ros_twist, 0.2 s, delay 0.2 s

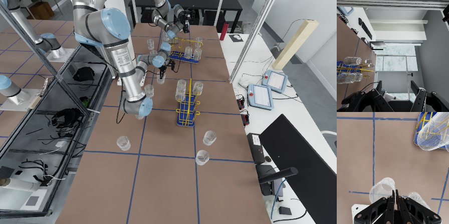R 301 -131 120, -12 4 -99, 3 -100 -4, 6. L 512 26 497, 30 -96 0, 0 0 100, 88. Camera 403 -1122 1004, -2 57 -82, 100 5 1

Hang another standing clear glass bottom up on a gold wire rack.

right_twist: {linear: {x: -0.029, y: -0.006, z: 0.092}, angular: {x: 0.27, y: 0.69, z: 0.04}}
right_gripper: {position: 0.000}
left_twist: {linear: {x: 0.000, y: 0.000, z: 0.000}, angular: {x: 0.00, y: 0.00, z: 0.00}}
left_gripper: {position: 0.088}
